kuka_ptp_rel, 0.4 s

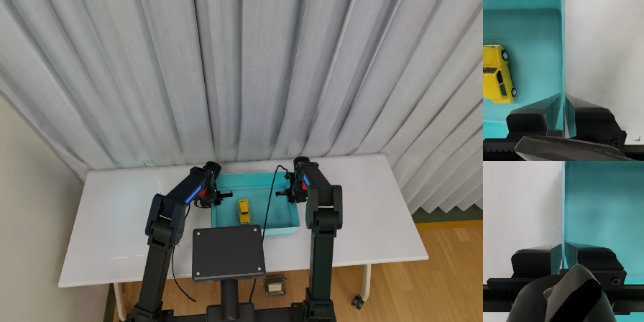R joints -4 137 96 -53 -7 -5, 422 -258 60, -4 10 -99, -1 99 10, 3. L joints -23 139 103 -53 6 -22, 421 66 66, -1 -10 -100, -1 100 -10, 3. Camera -81 -19 1134, 56 -3 -83, -5 -100 0

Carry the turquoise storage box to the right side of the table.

R: PTP_REL {A1 -0.02, A2 0.21, A3 -0.01, A4 0.19, A5 0.00, A6 -0.03}
R: GRIP(0.0)
L: PTP_REL {A1 -0.08, A2 -0.46, A3 -1.01, A4 1.18, A5 -0.22, A6 0.05}
L: GRIP(41.7)
